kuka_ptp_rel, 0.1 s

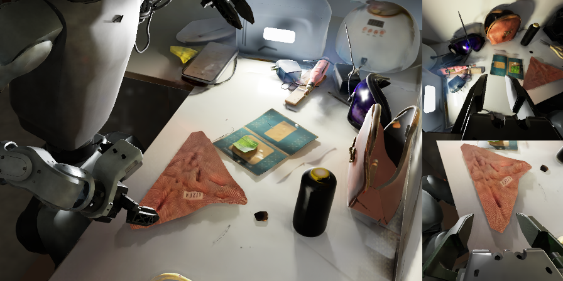R joints 19 -29 1 -38 -13 18 66, 128 -110 30, 24 66 -71, 94 -35 0, 75. L joints 18 39 78 -49 -22 76 -79, 153 285 181, 76 -30 -58, -33 -94 5, 31. Camera 478 -605 638, -32 72 -62, 91 41 0

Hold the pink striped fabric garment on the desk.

R: PTP_REL {A1 -0.42, A2 -0.06, A3 0.01, A4 0.40, A5 0.05, A6 0.00, A7 0.09}
R: GRIP(73.7)
L: PTP_REL {A1 0.15, A2 0.02, A3 0.10, A4 0.06, A5 -0.53, A6 -0.05, A7 0.39}
L: GRIP(30.4)
